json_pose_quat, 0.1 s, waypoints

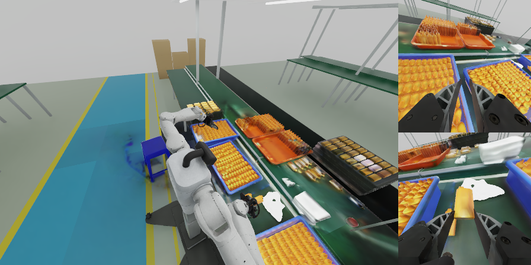R 360 -192 81, 80 3 -60, -8 -98 -17, 40. L 465 455 212, 64 -50 -59, -45 -86 24, 21. Camera -131 -337 1024, 34 67 -67, 89 -45 0
{"right": {"position": [0.360, -0.192, 0.081], "rotation": [0.056, -0.892, 0.074, -0.442], "gripper": 0.040}, "left": {"position": [0.465, 0.455, 0.212], "rotation": [0.209, 0.876, -0.162, 0.402], "gripper": 0.021}}

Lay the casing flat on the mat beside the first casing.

{"right": {"position": [0.361, -0.192, 0.081], "rotation": [0.056, -0.892, 0.075, -0.442], "gripper": 0.000}, "left": {"position": [0.385, 0.608, 0.142], "rotation": [0.075, 0.912, -0.084, 0.395], "gripper": 0.022}}
